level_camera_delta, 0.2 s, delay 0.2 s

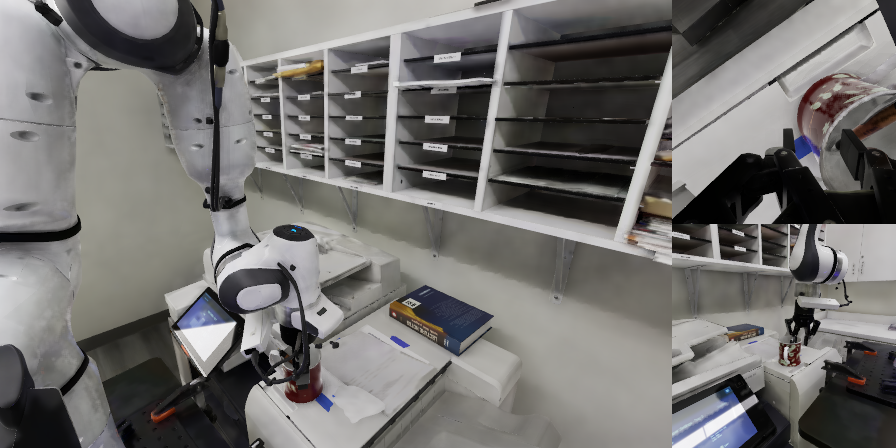R -79 539 554, -1 100 9, -15 -9 98, 41. Camera 616, 0 33 94, 100 1 0

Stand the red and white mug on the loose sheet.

R500500500500500500460
